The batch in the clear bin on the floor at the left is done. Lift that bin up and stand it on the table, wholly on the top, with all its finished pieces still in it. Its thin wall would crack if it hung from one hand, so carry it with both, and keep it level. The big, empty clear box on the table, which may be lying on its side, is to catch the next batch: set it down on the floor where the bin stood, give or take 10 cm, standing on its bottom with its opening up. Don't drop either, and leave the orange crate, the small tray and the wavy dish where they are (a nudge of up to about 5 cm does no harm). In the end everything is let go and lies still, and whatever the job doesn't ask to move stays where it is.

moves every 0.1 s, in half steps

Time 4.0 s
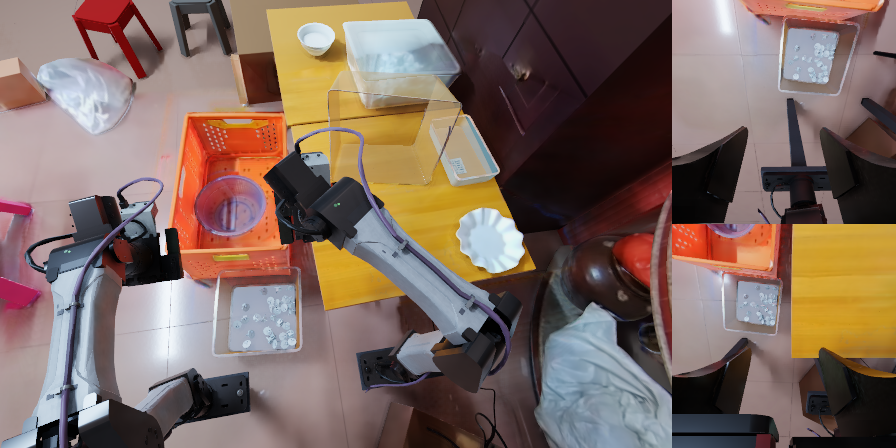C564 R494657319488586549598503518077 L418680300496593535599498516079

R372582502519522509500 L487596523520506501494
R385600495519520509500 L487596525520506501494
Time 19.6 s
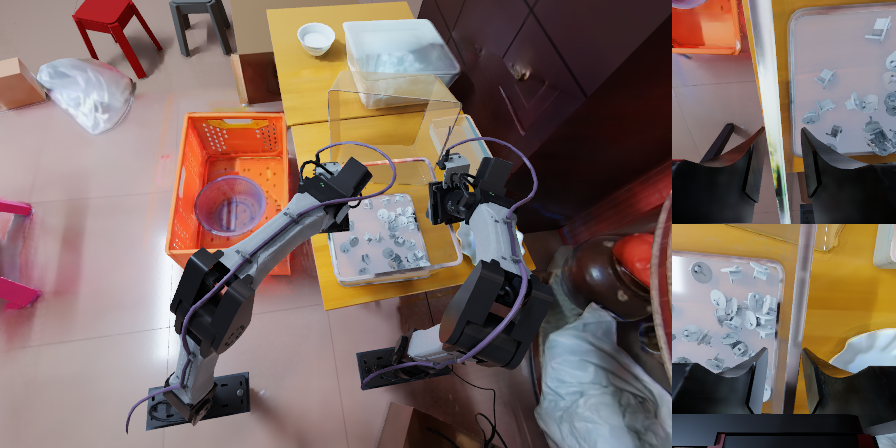C564 R576685348483580558597502526039 L506685335499591542599496510038

R502494502499518512500 L502494500495486490500
R502492502499520514500 L504494498495486488500
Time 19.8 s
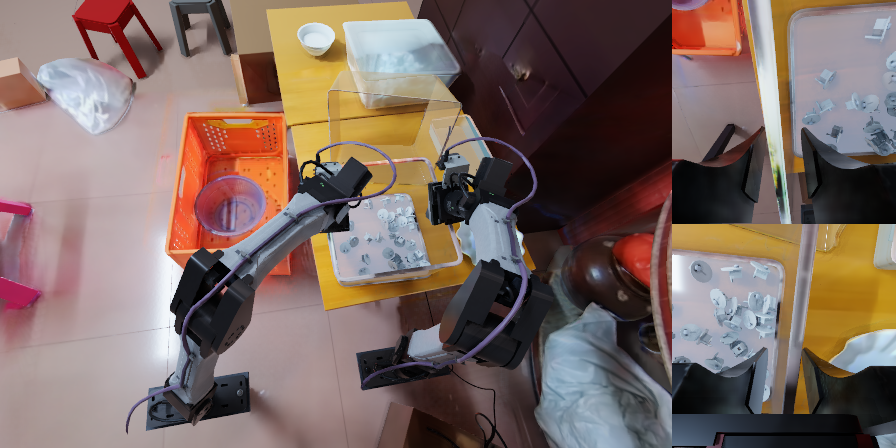C564 R576685348483580558597502526039 L506685335499591542599496510038

R504492502499520514500 L504494498495484488500
R506478492499520514515 L503478490495484488516
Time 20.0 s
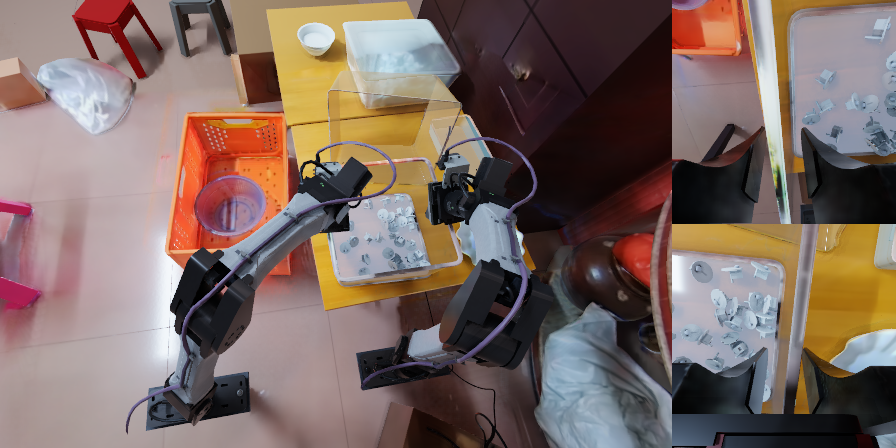C564 R575685348483580558597502526041 L507685335499591542599496511041

R509466481499518512515 L503462482495486490516
R514438461499516510510 L502426464495490490510
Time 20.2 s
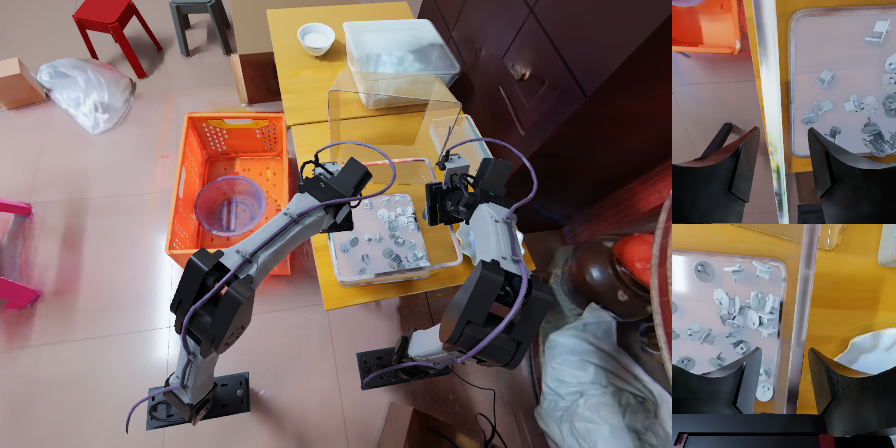C564 R575686347482580557597505525053 L506685335499591542599496513053

R521408441500516508500 L499390450495490490500
R519364445512506499500 L474356433497490490500
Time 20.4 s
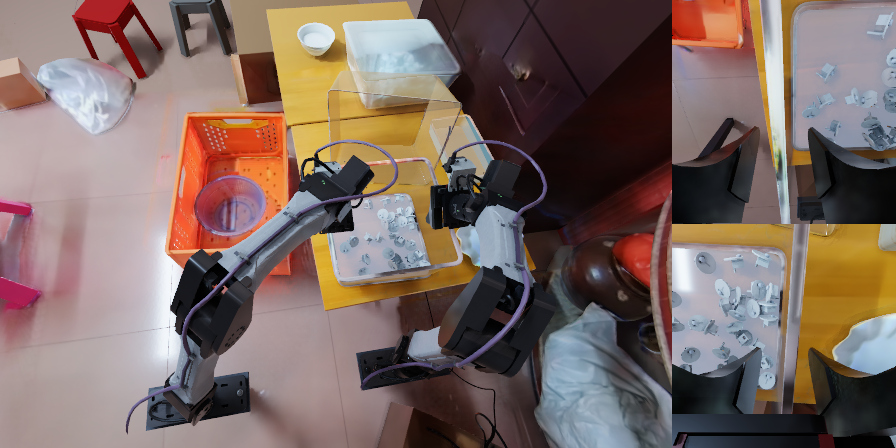C564 R577681343482581557597506522053 L507681333498592540599497513054

R511336453521494489500 L443332419499488490500
R491348490531478478500 L389348420502482492500
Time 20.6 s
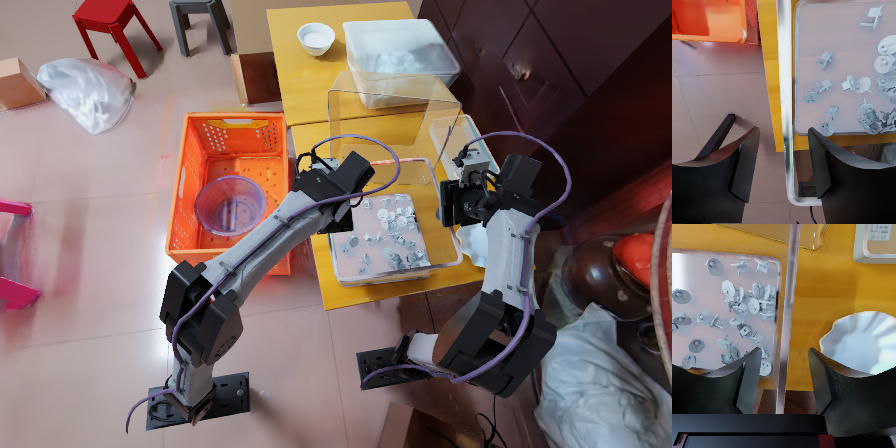C564 R579669342484577562597499526053 L504671328499591541599496513054

R479372515532468472500 L353378426500480494500
R470394538534462468500 L324422434498476498500
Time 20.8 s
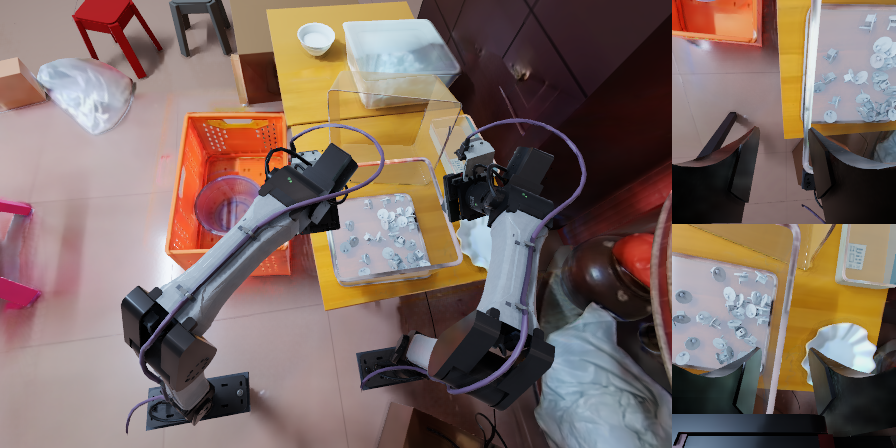C564 R578661343484573567593489534053 L493661324499590544598493518054

R467396552538458464500 L312454439492478502500
R467386558544456461500 L322466440492482502500
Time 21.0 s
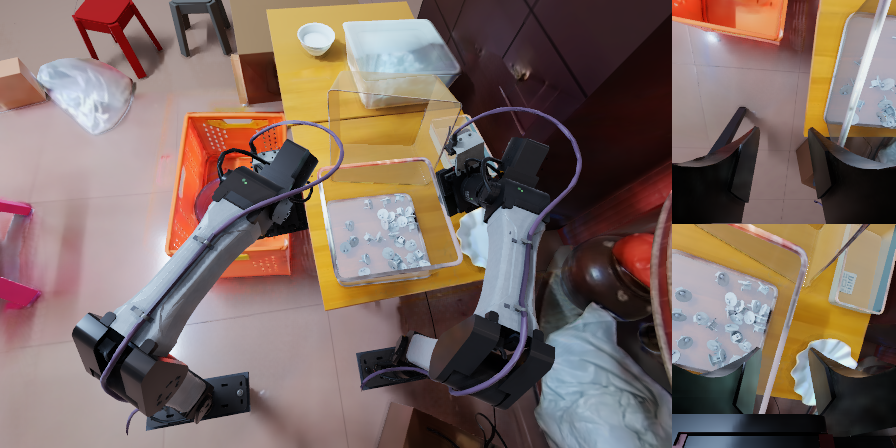C564 R575656347481570569587479545053 L477659321493591542597496526054

R474376566550458459500 L332462442494486500500
R474374574556456459500 L336458440496490498500
